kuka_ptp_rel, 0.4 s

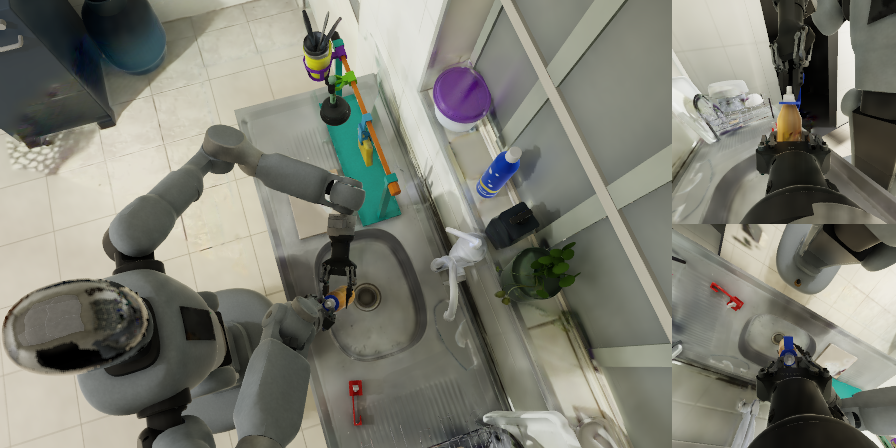R joints -97 -73 75 126 -7 20 -29, 368 -21 243, 30 19 -94, -48 88 2, 25. L joints 17 -46 34 -81 -43 -14 75, 392 -14 161, -35 -89 -30, -89 42 -20, 53. Camera 347 -166 1444, 8 28 -96, 96 -29 0

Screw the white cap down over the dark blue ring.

R: PTP_REL {A1 0.27, A2 -0.38, A3 -0.16, A4 -0.05, A5 0.53, A6 -0.34, A7 -0.01}
R: GRIP(38.7)
L: GRIP(12.5)
